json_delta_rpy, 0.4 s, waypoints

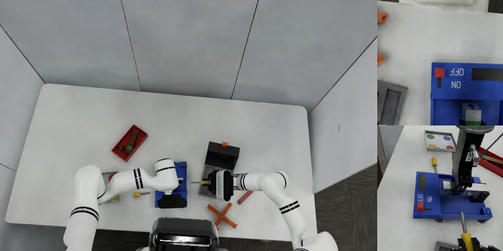R 316 -78 90, 13 61 -78, 98 6 21, 14. L 315 58 62, 12 1 -99, -7 100 0, 22. Camera 53 -22 1323, 37 2 -93, 6 -100 0

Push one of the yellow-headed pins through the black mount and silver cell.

{"right": {"position": {"x": 63.2, "y": 53.7, "z": -24.2}, "rotation": {"roll": 1.1, "pitch": -1.8, "yaw": 0.8}, "grip": 0.00}, "left": {"rotation": {"roll": -0.1, "pitch": 0.0, "yaw": 0.0}, "grip": 0.15}}
